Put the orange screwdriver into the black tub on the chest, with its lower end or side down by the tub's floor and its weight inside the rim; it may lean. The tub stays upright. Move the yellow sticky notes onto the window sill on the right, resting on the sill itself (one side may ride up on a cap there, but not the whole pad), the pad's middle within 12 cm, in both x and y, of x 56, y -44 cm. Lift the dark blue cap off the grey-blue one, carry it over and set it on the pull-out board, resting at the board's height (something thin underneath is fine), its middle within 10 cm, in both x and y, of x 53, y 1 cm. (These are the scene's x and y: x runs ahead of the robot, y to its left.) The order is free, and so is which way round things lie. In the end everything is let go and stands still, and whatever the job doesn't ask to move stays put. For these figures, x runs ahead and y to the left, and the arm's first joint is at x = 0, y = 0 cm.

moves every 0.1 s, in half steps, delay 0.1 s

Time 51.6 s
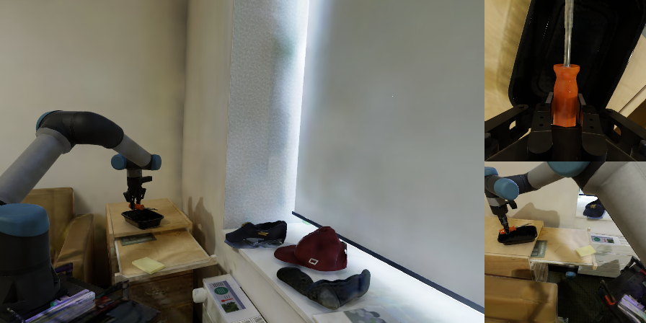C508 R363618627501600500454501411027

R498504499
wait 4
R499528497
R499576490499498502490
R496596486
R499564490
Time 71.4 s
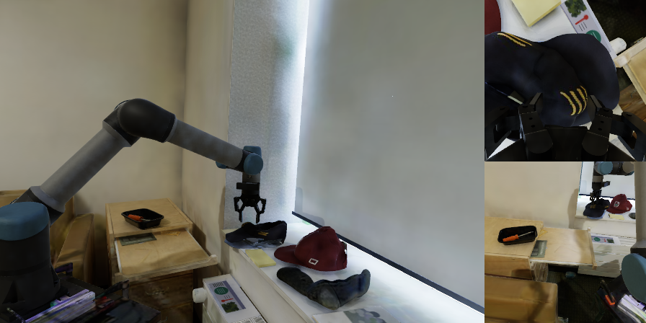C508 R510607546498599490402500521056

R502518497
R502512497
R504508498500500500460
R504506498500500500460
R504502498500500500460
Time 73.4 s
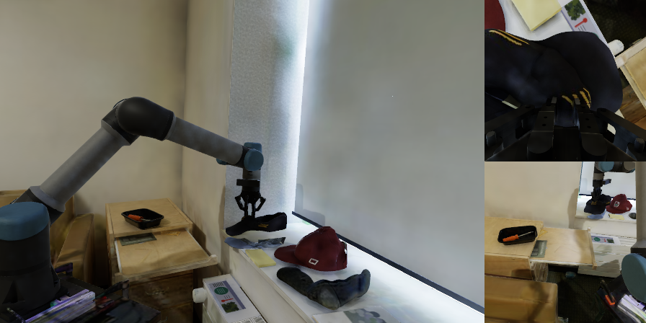C508 R510603545498599490402500521016

R502492501
R502492501
R502494501
R500496500
hold
hold
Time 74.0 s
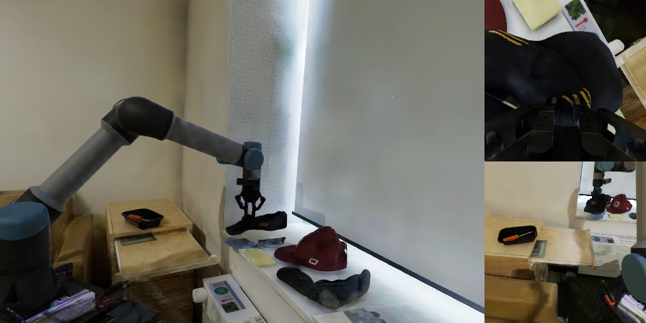C508 R510602545498599490402500521016

hold
hold
R490498497502494501490
R469490487506478501490
R436484475511458501490
R409480462513442501490
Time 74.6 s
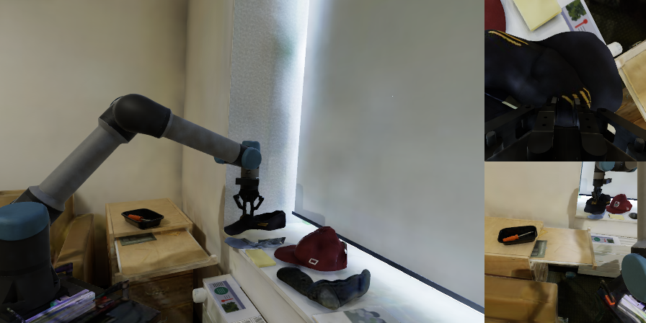C508 R505600543499600493400499509016

R398484457512438500490
R404488459510444499490
R433492473507462500490
R466496487504482500490
R492500498
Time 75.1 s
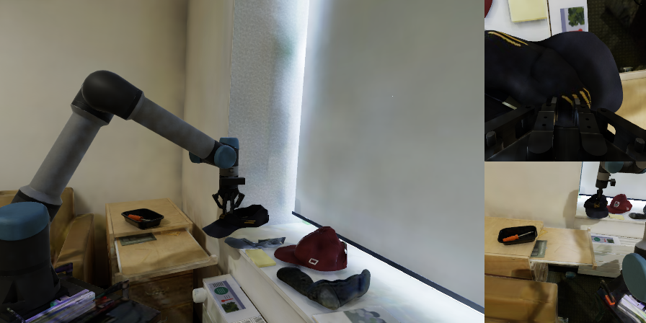C508 R488597536500600500404500473016

hold
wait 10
R479510509
R425526531
R351546555
R284560568
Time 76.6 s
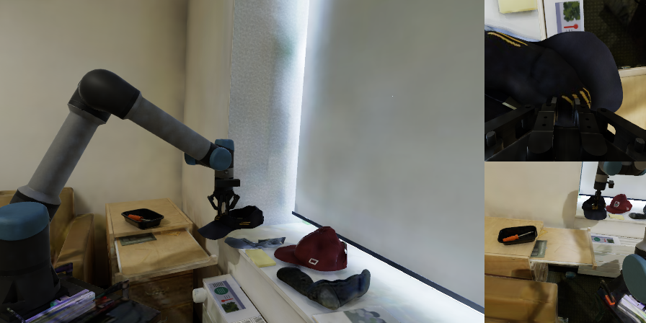C508 R480601539500600500404500472016

R241568557
R229566534
R244556508
R294542490
R363526486
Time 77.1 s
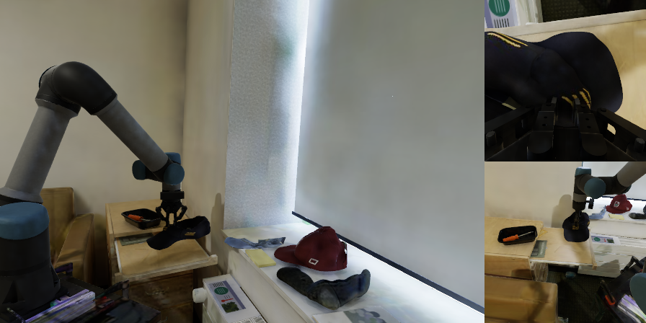C508 R424616546500600500404500472016

R439508493
R484498500
R498494503
R498494503
R498494503
R498494503
R499496502
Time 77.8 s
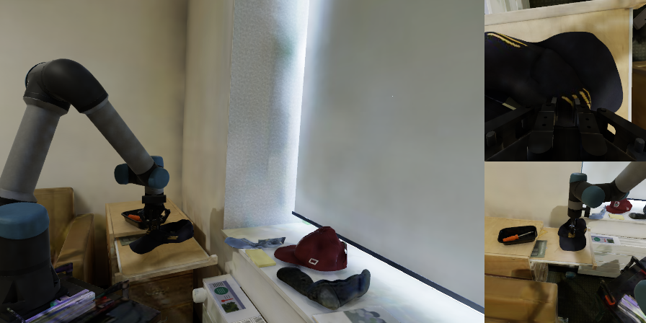C508 R412619545500600500404500472016

hold
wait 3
R502528501
R501578503
R500600500
R498570496
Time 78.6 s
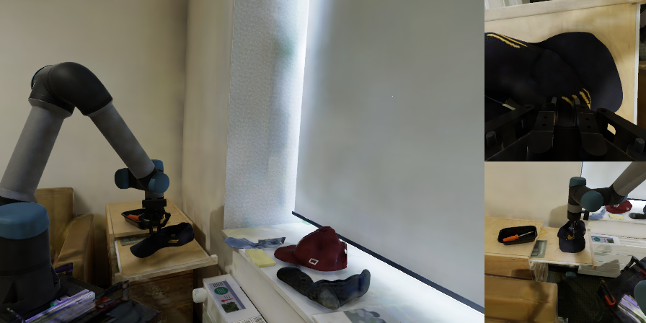C508 R412626546500600500404501472016

R498524496
R498506496
R499506497
R499504497
R499504497
R499504497
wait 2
R501500498500500500540
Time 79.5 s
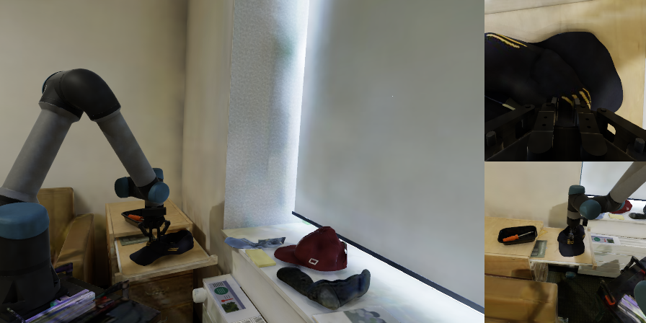C508 R412631545500600500404500472016

R501500498500500500540
R500500500500500500540
R500500500500500500528
R500488500500500500515
R500476500
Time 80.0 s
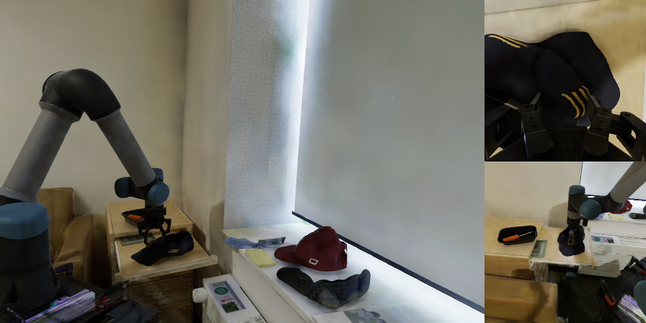C508 R412631545500600500404500472055

R502464501
R501462503
R502462504
R502462504
R502464504
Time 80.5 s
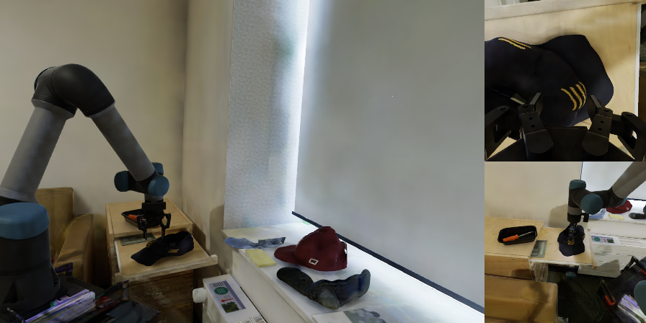C508 R412625545500600500404500472056

R501462503501500498529
R501462503501500498529
R502460504501500498527
R502460504500500500513
R502460504
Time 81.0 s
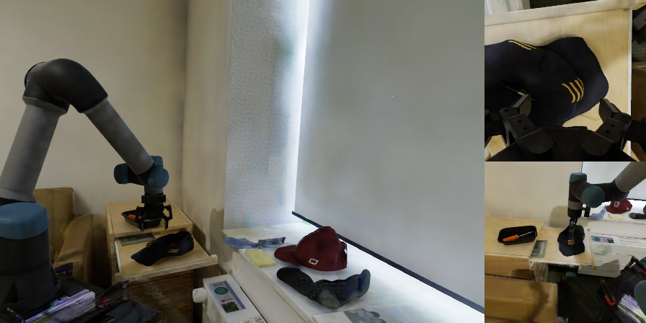C508 R412617545500600499404500472085

R501472503
R501484503
R501494503
R501494503
R501494503
R501496503
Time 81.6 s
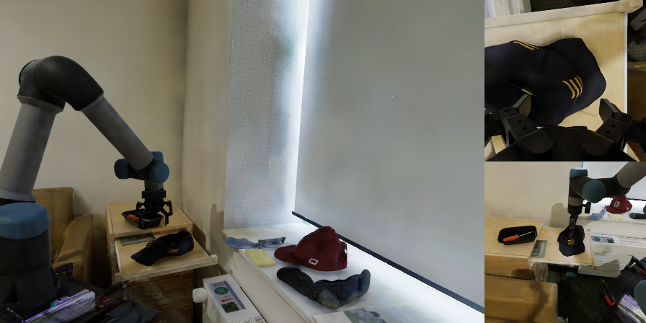C508 R412614545500600499404500472085

hold
hold
hold
hold
hold
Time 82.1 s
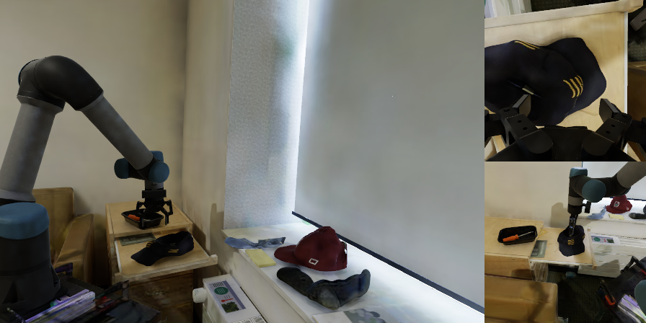C508 R412614545500600499404500472085

hold
hold
hold
hold
hold
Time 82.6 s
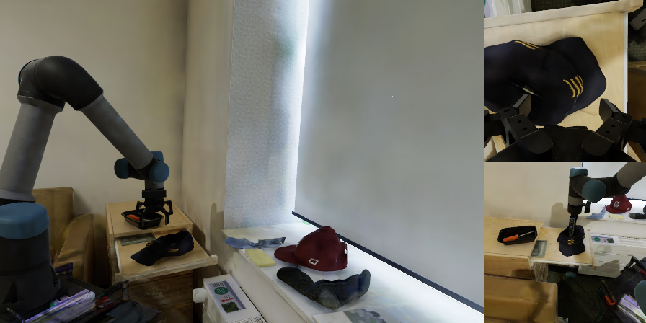C508 R412613545500600499404500472085

hold
hold
hold
hold
hold
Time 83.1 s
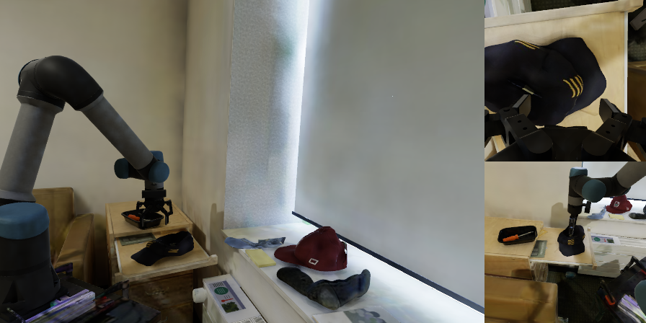C508 R412613545500600499404500472085

done
